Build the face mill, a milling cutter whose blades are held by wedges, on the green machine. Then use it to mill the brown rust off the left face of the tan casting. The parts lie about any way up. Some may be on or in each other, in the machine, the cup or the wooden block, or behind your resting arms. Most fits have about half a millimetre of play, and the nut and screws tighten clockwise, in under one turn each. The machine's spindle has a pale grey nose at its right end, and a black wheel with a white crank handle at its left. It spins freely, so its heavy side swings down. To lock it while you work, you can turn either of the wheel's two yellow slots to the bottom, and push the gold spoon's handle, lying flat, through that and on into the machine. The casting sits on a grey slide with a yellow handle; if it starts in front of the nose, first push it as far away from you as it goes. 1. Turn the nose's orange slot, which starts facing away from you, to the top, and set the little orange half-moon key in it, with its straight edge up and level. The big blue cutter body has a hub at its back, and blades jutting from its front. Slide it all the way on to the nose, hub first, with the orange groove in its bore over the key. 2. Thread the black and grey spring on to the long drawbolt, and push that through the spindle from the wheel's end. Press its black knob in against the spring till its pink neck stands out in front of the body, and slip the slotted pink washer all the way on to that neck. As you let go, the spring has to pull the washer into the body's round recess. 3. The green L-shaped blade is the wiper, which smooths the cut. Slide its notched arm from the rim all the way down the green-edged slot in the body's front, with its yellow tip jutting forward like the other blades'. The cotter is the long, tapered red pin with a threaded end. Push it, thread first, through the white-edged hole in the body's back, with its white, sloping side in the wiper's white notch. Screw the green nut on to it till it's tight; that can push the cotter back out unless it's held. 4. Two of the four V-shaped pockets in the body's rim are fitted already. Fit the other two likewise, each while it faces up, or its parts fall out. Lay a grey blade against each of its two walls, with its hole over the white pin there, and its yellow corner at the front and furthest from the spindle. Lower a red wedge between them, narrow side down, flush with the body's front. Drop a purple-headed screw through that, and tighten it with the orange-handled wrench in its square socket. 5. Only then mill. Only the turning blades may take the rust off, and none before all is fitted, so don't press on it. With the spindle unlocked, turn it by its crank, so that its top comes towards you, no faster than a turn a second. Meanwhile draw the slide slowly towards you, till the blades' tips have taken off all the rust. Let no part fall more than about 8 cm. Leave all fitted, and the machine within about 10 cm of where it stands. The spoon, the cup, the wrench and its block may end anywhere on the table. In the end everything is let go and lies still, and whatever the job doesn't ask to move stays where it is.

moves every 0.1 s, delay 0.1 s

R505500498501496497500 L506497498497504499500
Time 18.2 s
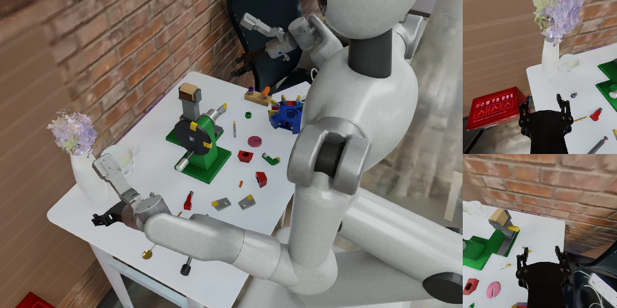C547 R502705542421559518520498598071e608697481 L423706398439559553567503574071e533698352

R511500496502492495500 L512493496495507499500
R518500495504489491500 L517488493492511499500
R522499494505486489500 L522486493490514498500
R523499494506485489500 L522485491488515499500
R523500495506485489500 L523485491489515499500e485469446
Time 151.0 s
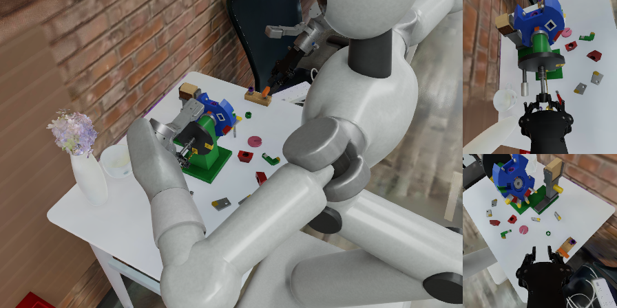C547 R534710524443576468463511592031e641629520 L461708441506583556585525454022e484652330

L503499505
L504499507
L503499505
L502499505
L503500506
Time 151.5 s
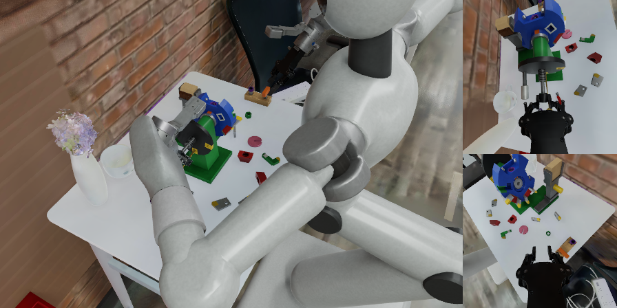C547 R534710524443576468463511592031e641629520 L462708443506583556585525454022e484653331

L504500507
L502500505
L502499504
L503499505
L503500507
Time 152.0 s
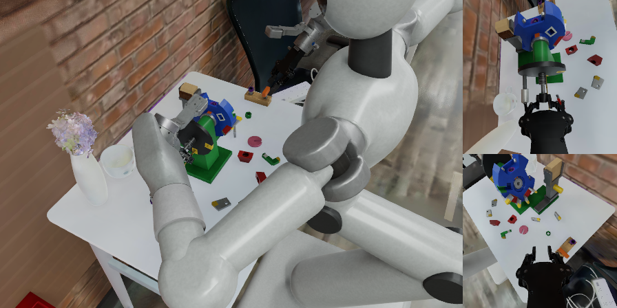C547 R534710524443576468463511592031e641629520 L464708445506583556585525454022e483654333

L503500505
L502500504
L503499505
L504499507
L503499505
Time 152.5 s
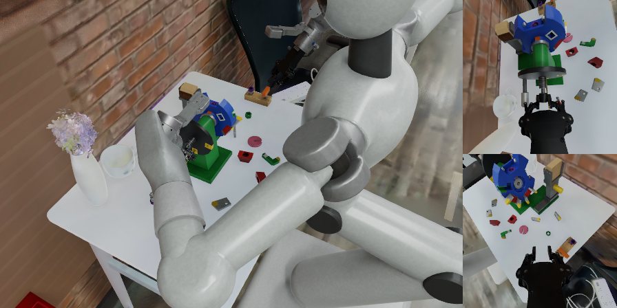C547 R534710524443576468463511592031e641629520 L465708447506583556585525454022e482655334

L503500505
L503500506
L504499507
L502499505
L502499505
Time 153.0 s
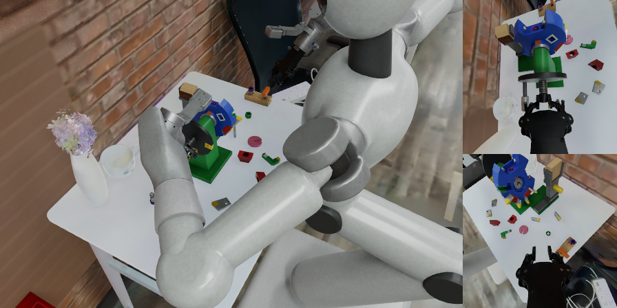C547 R534710524443576468463511592031e641629520 L466708450506583556585525454022e482655336

L503500506
L504499507
L503499505
L503499505
L504499507
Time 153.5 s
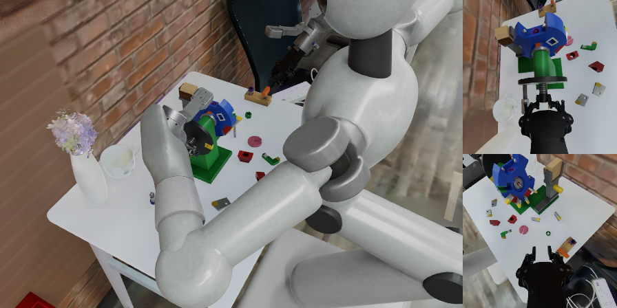C547 R534710524443576468463511592031e641629520 L467708451506583556585525454022e481656338

L503499506
L502499504
L501499503
L501499503
L501499502
L501499502
L501499502
L501499502
R499501498503496500513 L501499502
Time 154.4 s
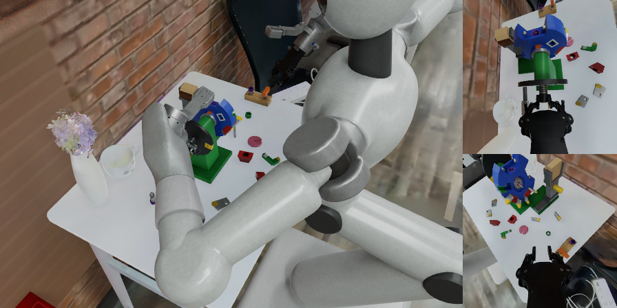C547 R534710524443576468463511592031e641629520 L467708452506583556585525454022e481656338

R497502496506492500513 L501499502
R493501492508488500528 L501499502
R491502490510485500521 L501499502
R490502489511484500520 L501499502
R491503488511484500510 L501499502
